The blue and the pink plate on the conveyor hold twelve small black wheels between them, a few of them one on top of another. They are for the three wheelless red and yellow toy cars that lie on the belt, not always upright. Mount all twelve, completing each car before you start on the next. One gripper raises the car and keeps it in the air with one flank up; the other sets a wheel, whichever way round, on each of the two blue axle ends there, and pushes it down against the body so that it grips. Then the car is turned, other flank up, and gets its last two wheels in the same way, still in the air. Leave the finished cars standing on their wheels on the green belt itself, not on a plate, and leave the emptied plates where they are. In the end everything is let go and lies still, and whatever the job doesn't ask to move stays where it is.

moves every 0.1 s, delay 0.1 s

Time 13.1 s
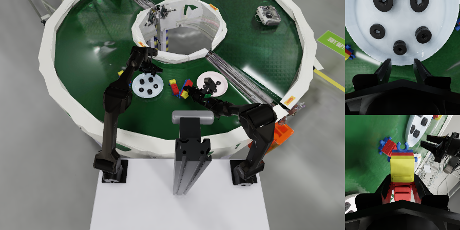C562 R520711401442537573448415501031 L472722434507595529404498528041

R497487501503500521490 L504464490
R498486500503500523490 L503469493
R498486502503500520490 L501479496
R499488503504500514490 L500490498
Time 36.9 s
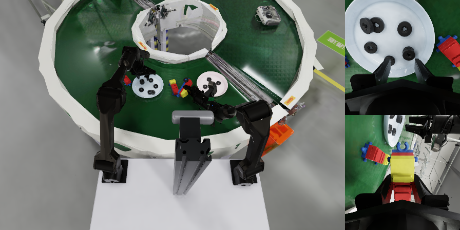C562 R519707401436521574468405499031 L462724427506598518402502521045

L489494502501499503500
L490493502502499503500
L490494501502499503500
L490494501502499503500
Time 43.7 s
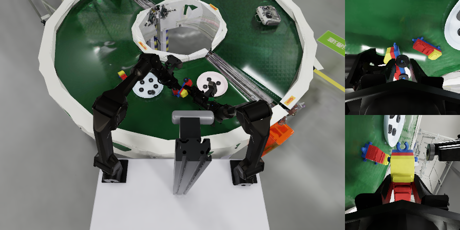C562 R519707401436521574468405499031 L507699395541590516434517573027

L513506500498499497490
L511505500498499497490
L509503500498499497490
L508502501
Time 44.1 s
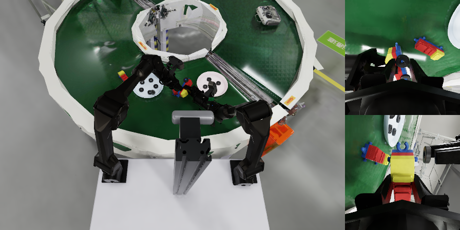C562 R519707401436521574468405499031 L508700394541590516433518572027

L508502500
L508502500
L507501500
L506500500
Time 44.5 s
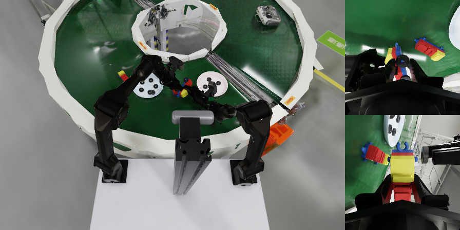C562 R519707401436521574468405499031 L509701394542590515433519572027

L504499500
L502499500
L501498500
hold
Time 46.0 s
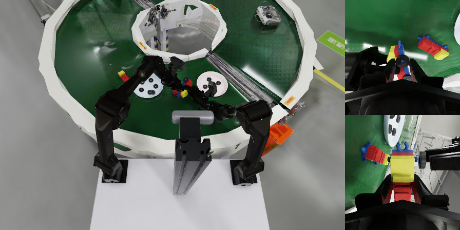C562 R519707401436521574468405499031 L511702395543589516433520572027

L500508498
L500510497
L501511498
L501512498
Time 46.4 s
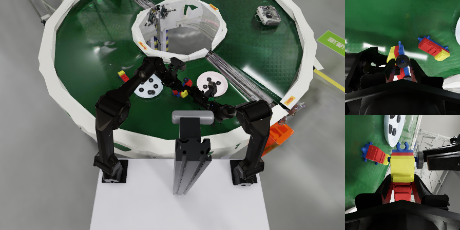C562 R519708401436521574468405499031 L511703395544589516433520571027

R500498500 L501514498
R499497500 L501516497
R499496500 L501517497
R498494500 L501517497
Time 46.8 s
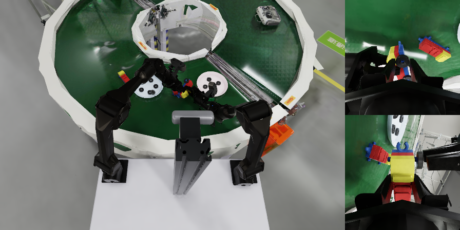C562 R520709401437523574467406501031 L512705394544588516433521571027

R497493500502499502490 L500515497
R498495500 L499511497
R498494500 L498503498
R498494500 L496495499
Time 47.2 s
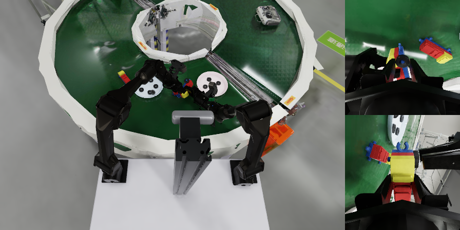C562 R520709401437522574467405500031 L513706394544588516433521571027

R498495500 L496496499
R499496500 L496498498498502502490
L496501499
L496503499
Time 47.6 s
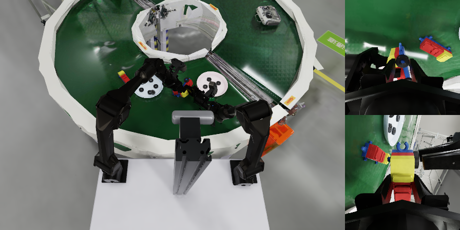C562 R519707401436520574469405499031 L512704394544588515434521572027

L497503499
L497503499
L497503499
L497503499
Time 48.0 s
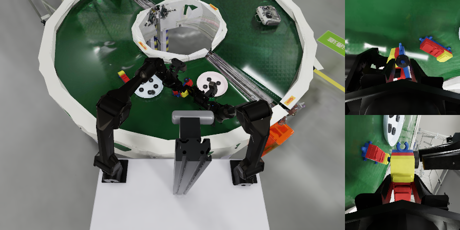C562 R519707401436520574469405499031 L512704394544589514434521572027

L497502500
L498502500
L498502500
L498501499
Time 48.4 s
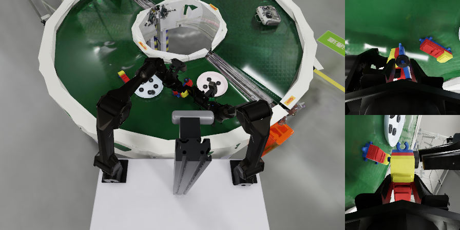C562 R519708401436521574469405499031 L512704394544589514434521572027

hold
L499501499500500500516
L499501499500500500516
L500501499500500500511
R500503500
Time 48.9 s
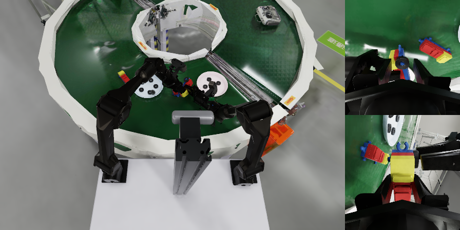C562 R519707401436520574469405499031 L512705394543589514434521572041

R500503500
R500503500
R500502500
R500502500
L497488500
L493476500
L488468500
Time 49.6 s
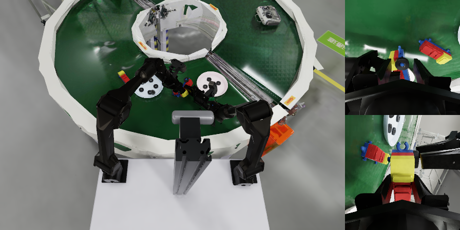C562 R519707401436520574469405499031 L511705393543590513434521572042

L484460502
R500502500508498491490 L475467506503499499500
R500502500516496482490 L467477508503498499500
R500502500529493468490 L467489510501494500500
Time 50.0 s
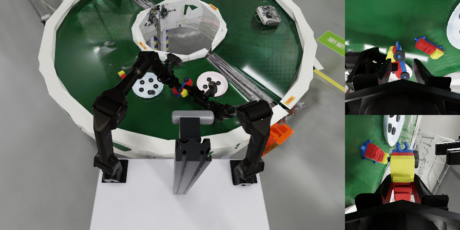C562 R519707401436520574462408492031 L504695396543589515433521571042

R500502500537491458490 L471497508497491501500
R500502500544489451490 L479503506494485501500
R500502500547489449490 L485505503492481502500
R501501500548488447490 L487507504491478503500
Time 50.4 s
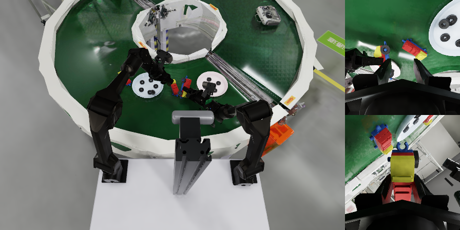C562 R519707401436520574428450452031 L495696399539591517423522560042

R501501500548488447490 L487507505491477503500
R500502499548488447490 L488508505492476503500
R500502499548488447490 L488510506492476504500
R500501500548488447490 L488512506492476504500
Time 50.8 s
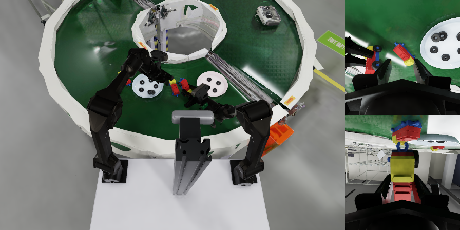C562 R519707401436520574431528433031 L491698400531593518410523536042

R500501500548488447490 L489513506493477504500
R500501500548488448490 L489513506494477504500
R501501500547488448490 L488512506494477505500
R501501499545489451490 L488513507495476505500
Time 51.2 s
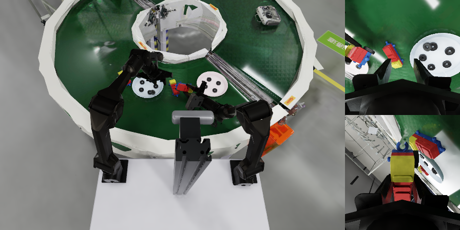C562 R519707401436520574478588458031 L487702402522596518403521510042

R501502499542490453490 L487513507495476505500
R501502500532493464490 L487512507496476505500
R501502500524495473490 L486511508497476506500
R502503500512498485490 L486511508498476506500
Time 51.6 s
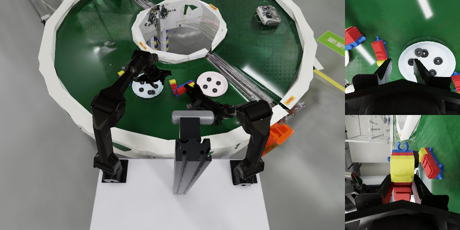C562 R519707401436519574525597496031 L484706403513598517403516482042

R502503500505499493490 L485511508499475506500
R502503500 L484510509500475506500
R502503500 L484510509500476507500
R501503500 L483511509501476507500
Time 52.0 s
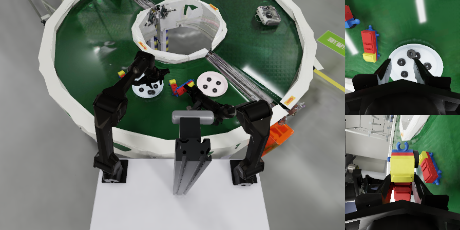C562 R519707401436519574530595502031 L481710405505598517411512456042

R501503500 L483512510501476507500
R501503500 L483510510502476507500
R501503500 L482511510503476508500
R501503500 L482509511504476508500
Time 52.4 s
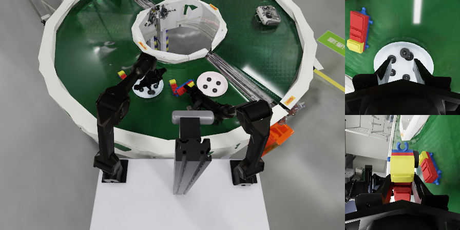C562 R519707401436519574530595502031 L477715407495599516426507433042

R501502500 L482509511505476508500
R501502500 L484509510505476508500
R501502500 L485508510506476508500
L486513509504483509500
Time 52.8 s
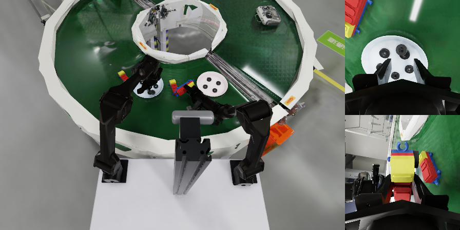C562 R519707401436520574531595501031 L474720408485598515449506414042

L487515508502491509500
L488515508500497508500
L489510508500499507500
L490502507501500506500
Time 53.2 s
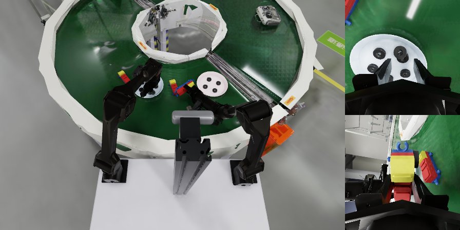C562 R519707401436520574530595501031 L473726409482598512454503411042

L490497507502500506500
L489494507503500506500
L489494506503500506500
L489494506502500506500
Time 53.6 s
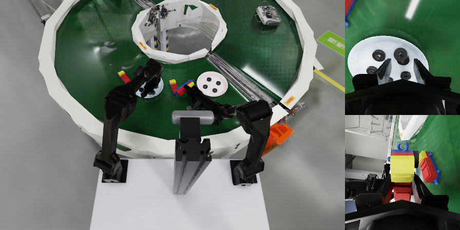C562 R519707401436520574530595501031 L473727409482597513455503411042

L489494505502501506500
L491500504501501505500
L494505502500500504500
L496508500
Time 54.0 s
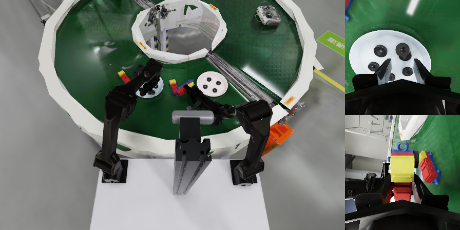C562 R519707401436520574530595501031 L471726411478596515454503411042

L498509500
L498509500
L498510499
L498511498
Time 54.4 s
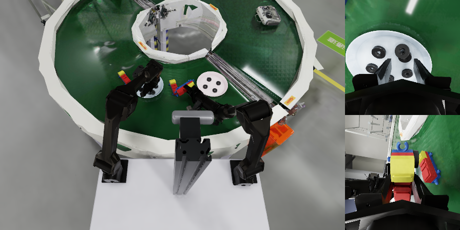C562 R519707401436520574530595501031 L471729411478596514454503411042

L498508498
L498505498
L498503498
L498503498
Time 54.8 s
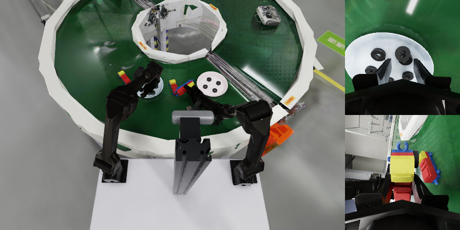C562 R519707401436520574530595501031 L471730411478596515454503411042

L498502498
L498502498
L499502498
hold
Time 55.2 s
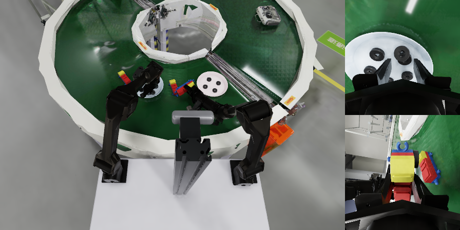C562 R519707401436520574530595501031 L470730411477596514454502411042

hold
hold
hold
hold
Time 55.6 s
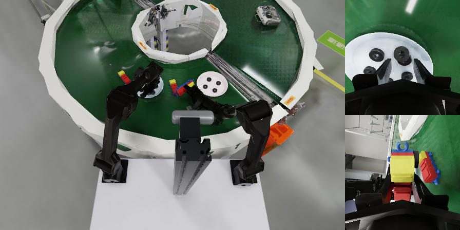C562 R519707401436520574530595501031 L471731411477596515454502411042

hold
L499500500499500501474
L500500500499500501474
L500499500499500500486
L500499500500499500490
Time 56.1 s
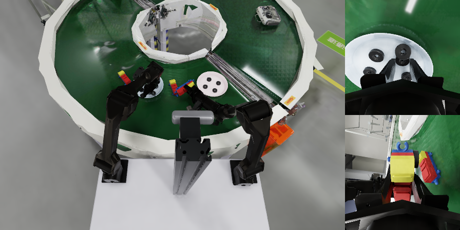C562 R519707401436520574531595501031 L470731411476596514454502411027

L500499500500500500490
L500499500500500500490
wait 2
L495498501
L490497501
L488494502
L487490502
L491477501502500499490
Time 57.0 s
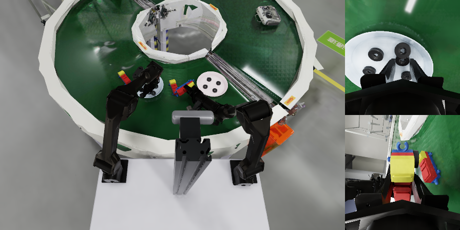C562 R519707401436520574531595501031 L469731411476596514453501412027

L496465501504501498490
L504463501503508496490
L510467502501515494490
L516475501499521493490
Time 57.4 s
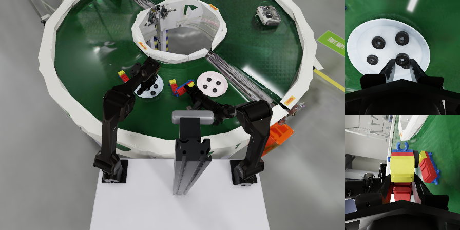C562 R519707401436520574531595501031 L469721412479596517448504415027

L520479500499523493490
L521480501500524493490
L522480502501524493490
L523479502502524493490
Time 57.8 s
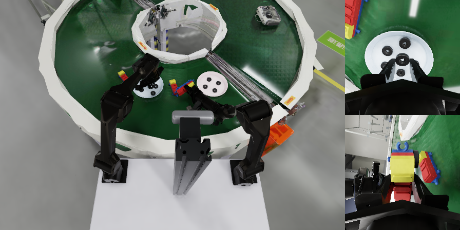C562 R519707401436520574531595501031 L475717411489598518427505432027

L524479502502525492490
L524478503503525492490
L525478503504525492490
L526478504505524491490
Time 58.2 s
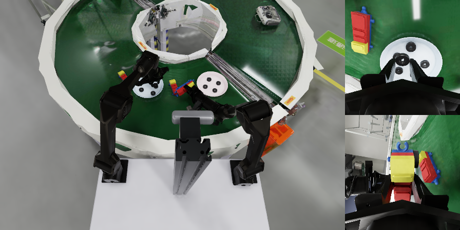C562 R519707401436520574531595501031 L481713410499598518411508454027

L526477504506524491490
L526476504506524491490
L527475504507524491490
L527475504508524491490
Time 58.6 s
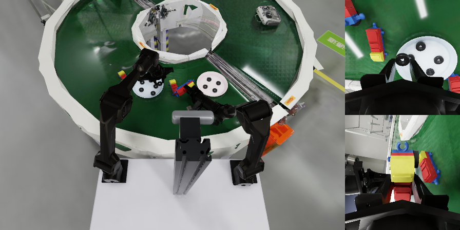C562 R519707401436520574531595501031 L487709411510598520403514480027

L527476503508523491490
L528476503508523491490
L528474504509523490490
L529475503510523490490
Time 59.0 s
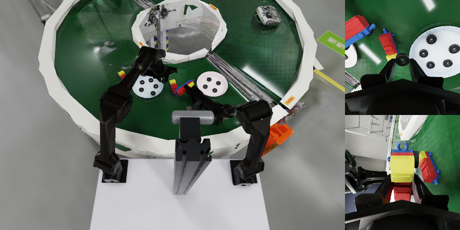C562 R519707401436520574531595501031 L494704411520596522402519507027

L529477502509524490490
L529477502510523490490
L530475503511523490490
L529477502511523490490
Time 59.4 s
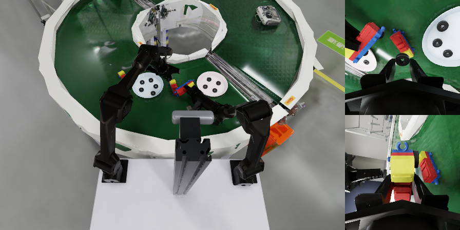C562 R519707401436520574531595501031 L499700411530593522409521534027

L529477503511522489490
L530478502511522489490
L530479502512521488490
L535480500509514489490
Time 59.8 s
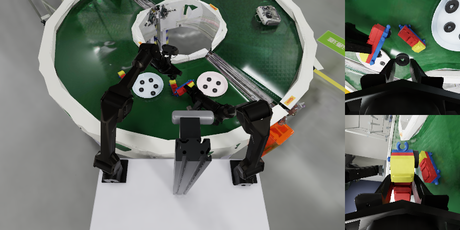C562 R519707401436520574531595501031 L505698410539590521422521559027

L539480499506506490490
L541480499503501490490
L539481499502499491490
L528483500502499492490
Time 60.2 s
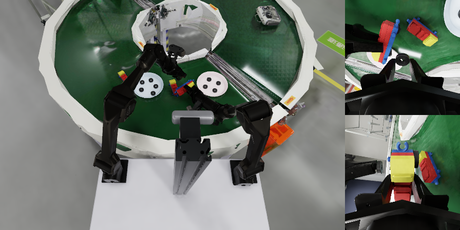C562 R519707401436520574531595501031 L514696409543588521427521565027

L522487499501499493490
L519490498500500493490
L520491498500500493490
L520491498500500493490
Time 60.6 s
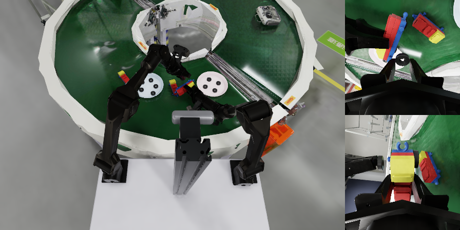C562 R519707401436520574531595501031 L517698409543588521427520565027

L519490497500500493490
L519489498500500493490
L519489498501500493490
L516487498501500493490
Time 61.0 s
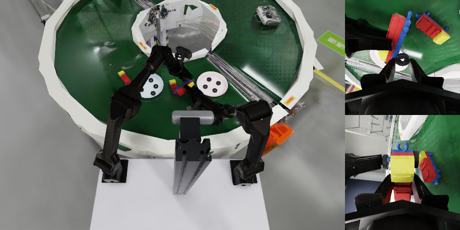C562 R519707401436520574531595501031 L520699408542588520427520565027

L514486498501500492490
L512485499501499492490
L512485500501499492490
L512485500501499492490
L512485500501499492490
L511486500501499493490
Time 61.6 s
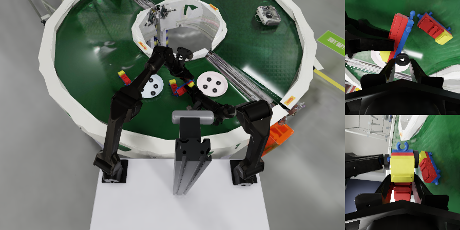C562 R519707401436520574531595501031 L520699408543588519427521565027

L510487500501499494490
R498500499 L509489500501499495490
R498500498 L508490500502500496490
R498500499 L503495502
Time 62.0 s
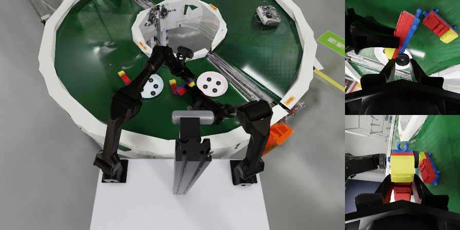C562 R519707401436520574531595501031 L523696407547586519428525565027

L499499503
L497502502
L497502502
L497502502
L497502502
L498501502
L498501501
L498501501
L498501501
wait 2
L500502499
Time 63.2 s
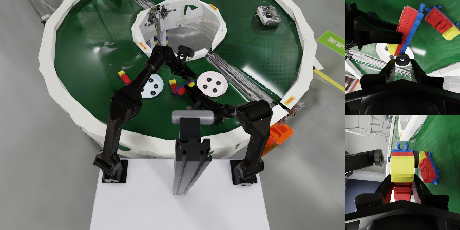C562 R519707401436520574531595501031 L523696407548586520428525565027

L499504498
L500505499
L500504499
L501502499
L501503499
